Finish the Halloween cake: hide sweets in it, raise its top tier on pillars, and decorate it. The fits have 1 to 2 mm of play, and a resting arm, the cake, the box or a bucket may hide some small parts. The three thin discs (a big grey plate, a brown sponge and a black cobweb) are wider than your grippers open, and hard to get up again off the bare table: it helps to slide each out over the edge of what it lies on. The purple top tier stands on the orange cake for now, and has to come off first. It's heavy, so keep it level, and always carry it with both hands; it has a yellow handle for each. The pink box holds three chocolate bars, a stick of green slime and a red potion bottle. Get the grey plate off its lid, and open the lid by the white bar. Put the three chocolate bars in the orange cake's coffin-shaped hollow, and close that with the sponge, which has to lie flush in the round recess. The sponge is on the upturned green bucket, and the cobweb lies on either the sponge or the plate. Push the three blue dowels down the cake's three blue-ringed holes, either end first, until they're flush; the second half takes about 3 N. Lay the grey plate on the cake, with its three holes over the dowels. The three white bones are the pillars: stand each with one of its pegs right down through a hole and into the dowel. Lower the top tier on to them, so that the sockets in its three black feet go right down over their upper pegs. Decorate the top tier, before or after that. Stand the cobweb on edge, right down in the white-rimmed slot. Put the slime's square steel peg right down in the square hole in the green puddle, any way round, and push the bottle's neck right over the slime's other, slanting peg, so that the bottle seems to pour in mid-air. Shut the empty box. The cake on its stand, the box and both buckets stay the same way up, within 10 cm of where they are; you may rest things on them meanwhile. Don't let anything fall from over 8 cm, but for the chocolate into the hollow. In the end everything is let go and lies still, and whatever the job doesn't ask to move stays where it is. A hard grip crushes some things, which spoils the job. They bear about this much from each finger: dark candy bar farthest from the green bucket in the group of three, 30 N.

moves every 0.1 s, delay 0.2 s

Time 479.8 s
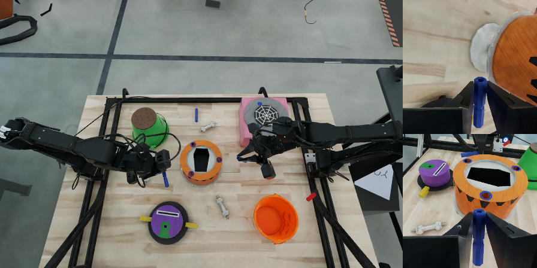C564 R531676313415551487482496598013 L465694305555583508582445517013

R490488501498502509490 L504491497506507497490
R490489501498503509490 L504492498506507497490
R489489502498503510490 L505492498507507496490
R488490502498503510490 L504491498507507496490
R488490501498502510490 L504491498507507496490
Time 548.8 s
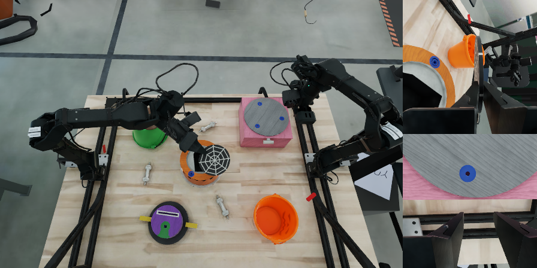C564 R595692368499600501502499600031 L502667306573550453517420442004

L465534445525511510497
L458533450527512509497
L453528458529513507497
L452524467529515504497
L455519477528515503497
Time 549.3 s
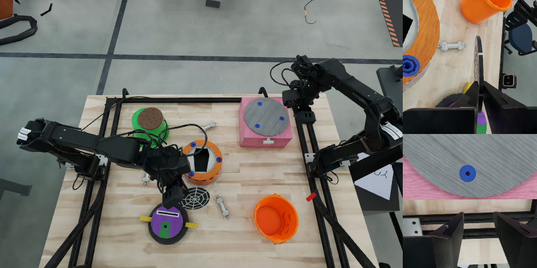C564 R595692368499600501502499600031 L484682278553578468511456411004

L460514485526514501497
L467509491522512499497
L476505495517510498497
L486502498510506499497
L494501499504502500497
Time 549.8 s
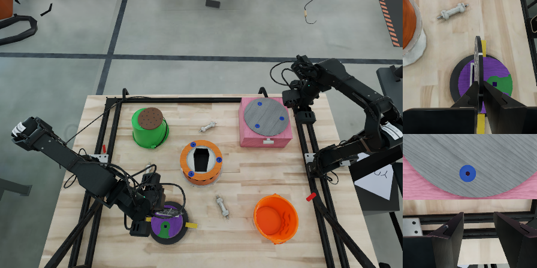C564 R595692368499600501502499600031 L465688271548587491488496401004

hold
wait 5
L501502500
L501504499
L501506498
L501507499
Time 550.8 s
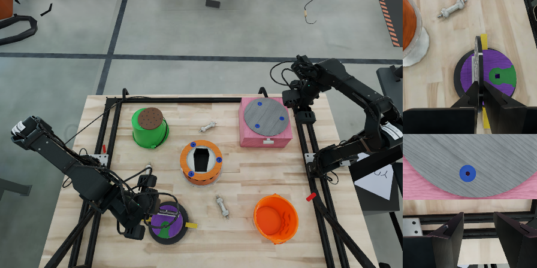C564 R595692368499600501502499600031 L464688270548588493486500401004

L500505500
L499504500
L500505500
L500506500
L500503499
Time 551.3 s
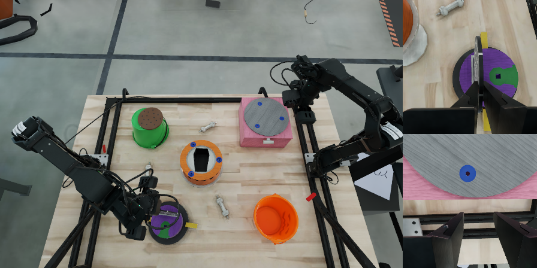C564 R595692368499600501502499600031 L464691270548588493486500401004

L500503500
L500504500
L500506500
L500504500
L499505500
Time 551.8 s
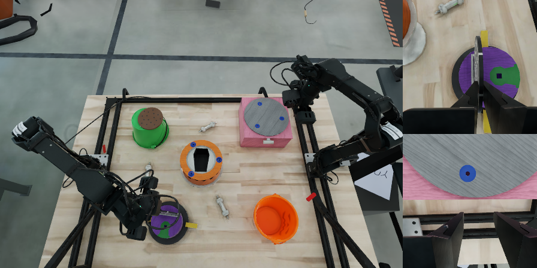C564 R595692368499600501502499600031 L464693270548588493486500401004

L499505500
L499507500
L499507500
L499505500
L498505501
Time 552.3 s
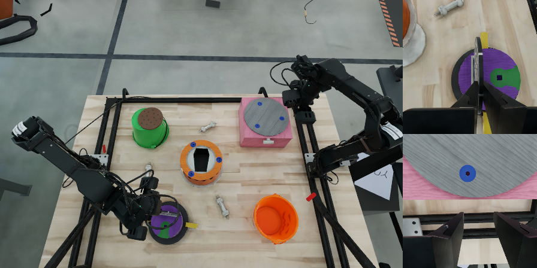C564 R595692368499600501502499600031 L465693270550586493486500401004

L499505500
L498505501
L498505500
L499505500
L498506501
L498505501
L498505501
L498505501
L498506501
L498506501
L498505500
L498505501
L499505500
L498505500
R499506500 L498505501
R499513500 L499504501
R499515500 L498505500
R498515499 L498505501
R499509500 L498505501
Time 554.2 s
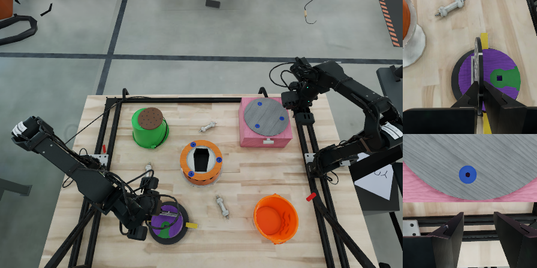C564 R595695368499600501502499600031 L465693270550586493486500401004

R496507500 L498505500
R494507500 L498505500
R490505500 L498505500
R488501500 L498505501
R487500500 L498505501
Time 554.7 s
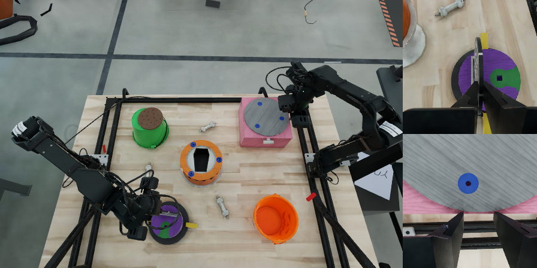C564 R593699368499600501502499600031 L465693270550586493486500401004

R489500501 L499505501
R491500501 L498505501
R493500500 L498506501
R494500500 L498505500
R499495500 L498506501
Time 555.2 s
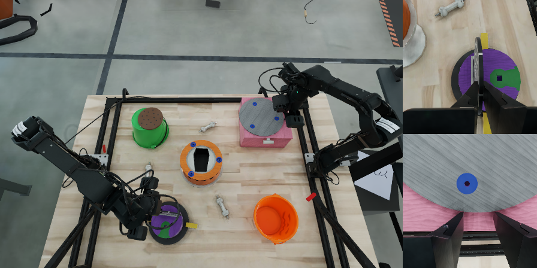C564 R588699368499600501502499600031 L465693270550586493486500401004

R503489500 L498505500
R506488500 L498506501
R506488500 L498505501
R505487500 L498506501
R505488500 L498505500
